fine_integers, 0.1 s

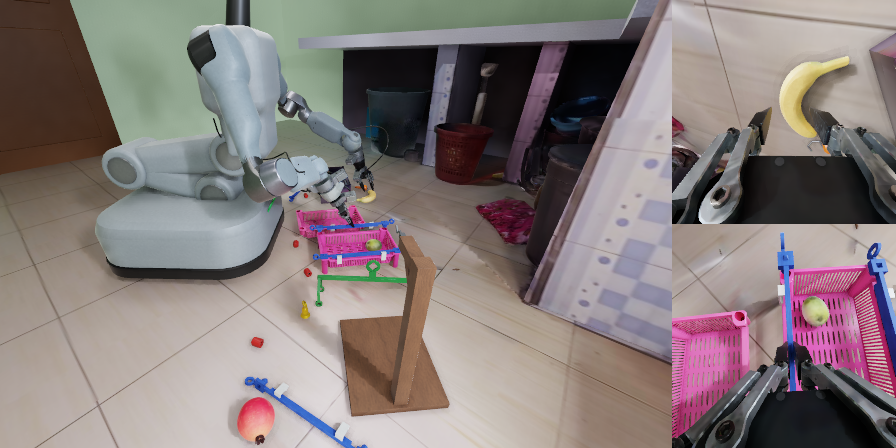R 371 5 103, 50 9 -86, 17 -99 0, 8. L 472 467 72, 35 8 -93, -83 49 -27, 53. Camera 328 -1060 712, -2 87 -49, 100 3 0
37057,477,10279,-29780,-2551,-8082,794,47191,46671,7199,-14211,24013,-1635,5316

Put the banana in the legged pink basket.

37052,428,9885,-29806,-2539,-8081,0,47898,47027,4993,-14104,24205,-2018,5374
